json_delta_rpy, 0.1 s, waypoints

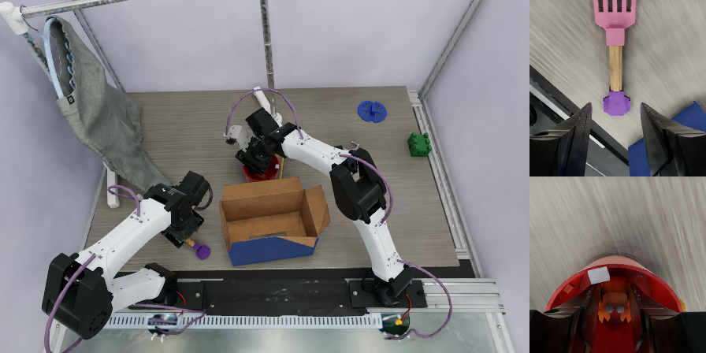R 390 65 52, 21 53 -82, 93 -36 1, 30. L 153 251 73, 19 27 -94, 80 -60 -1, 47. Camera -175 17 950, 51 1 -86, -1 -100 -2

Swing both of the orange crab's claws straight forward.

{"right": {"position": {"x": -0.9, "y": -5.6, "z": -20.4}, "rotation": {"roll": -1.5, "pitch": 0.9, "yaw": 0.0}, "grip": 0.00}, "left": {"position": {"x": 0.4, "y": -0.3, "z": 0.5}, "rotation": {"roll": -0.3, "pitch": -0.3, "yaw": -0.2}, "grip": 0.53}}
